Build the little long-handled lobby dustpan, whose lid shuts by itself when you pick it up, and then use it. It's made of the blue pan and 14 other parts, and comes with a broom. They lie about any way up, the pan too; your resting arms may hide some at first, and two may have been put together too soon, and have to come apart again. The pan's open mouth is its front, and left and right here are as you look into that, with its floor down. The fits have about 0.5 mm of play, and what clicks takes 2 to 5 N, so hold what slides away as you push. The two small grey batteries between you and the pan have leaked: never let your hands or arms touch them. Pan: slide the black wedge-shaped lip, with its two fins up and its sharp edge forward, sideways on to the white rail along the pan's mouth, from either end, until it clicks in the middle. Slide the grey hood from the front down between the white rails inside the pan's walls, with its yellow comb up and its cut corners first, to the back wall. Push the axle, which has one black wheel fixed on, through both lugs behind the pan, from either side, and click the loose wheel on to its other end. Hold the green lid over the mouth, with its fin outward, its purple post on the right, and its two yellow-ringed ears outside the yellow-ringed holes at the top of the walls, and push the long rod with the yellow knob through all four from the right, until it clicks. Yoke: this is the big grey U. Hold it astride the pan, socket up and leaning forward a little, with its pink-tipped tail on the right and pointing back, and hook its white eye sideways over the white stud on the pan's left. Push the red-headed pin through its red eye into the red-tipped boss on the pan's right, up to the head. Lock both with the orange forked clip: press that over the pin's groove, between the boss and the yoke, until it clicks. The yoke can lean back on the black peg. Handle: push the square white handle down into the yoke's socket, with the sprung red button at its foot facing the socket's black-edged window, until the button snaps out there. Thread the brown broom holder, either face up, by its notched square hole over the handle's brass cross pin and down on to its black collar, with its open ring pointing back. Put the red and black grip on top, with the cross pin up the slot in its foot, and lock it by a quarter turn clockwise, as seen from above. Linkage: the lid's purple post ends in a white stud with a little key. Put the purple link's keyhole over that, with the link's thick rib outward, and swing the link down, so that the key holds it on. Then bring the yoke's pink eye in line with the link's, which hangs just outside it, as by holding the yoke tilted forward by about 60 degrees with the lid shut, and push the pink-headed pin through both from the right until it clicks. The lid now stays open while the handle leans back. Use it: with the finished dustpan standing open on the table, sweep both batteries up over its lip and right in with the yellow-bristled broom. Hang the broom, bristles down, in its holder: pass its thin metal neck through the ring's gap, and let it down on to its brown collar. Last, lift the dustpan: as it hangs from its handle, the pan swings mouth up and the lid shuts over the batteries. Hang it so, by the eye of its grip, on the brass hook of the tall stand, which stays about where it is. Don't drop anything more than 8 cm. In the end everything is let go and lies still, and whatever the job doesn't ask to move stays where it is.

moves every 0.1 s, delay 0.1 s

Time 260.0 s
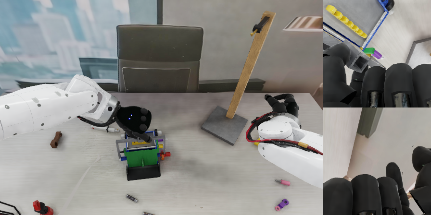C547 R604620375473504596409466475024e611574258 L486640346500600499599501511016e409562286

R508469497512488478500e509492489 L502500499
R503473494510487479500e509491489 L502500499
R498478491509486479500e509491489 L502500499
R493483489507485479500e508491489 L502500499
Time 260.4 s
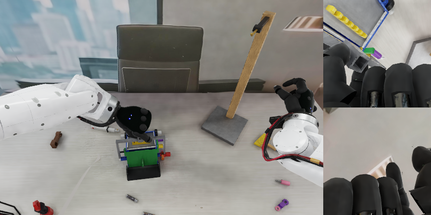C547 R606606374455498589411502455024e615570254 L486640346500600499599501511016e409562286

R490489487505484479500e508491489 L502500498
R487494483504483479500e507491489 L502500498
R487501480502483480500e507491488 L502500499
R486507478501482480500e506491489 L502500499
